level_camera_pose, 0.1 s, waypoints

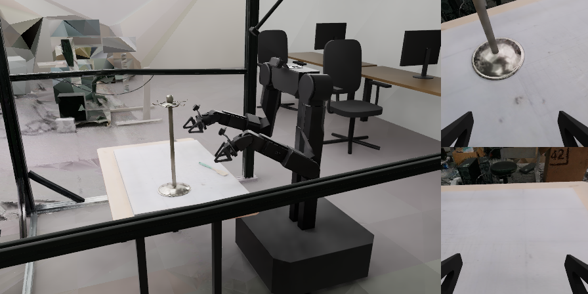R -180 654 2085, -87 34 -36, -36 5 93, 99. L -16 667 1687, -83 56 -4, 2 9 100, 82. Camera 802, 0 34 94, 100 0 0
R455663771413534464464505593099 L496667672417556496502509600082

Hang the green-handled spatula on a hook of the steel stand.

R453665778413535467466503594099 L494668680420560502510510599082
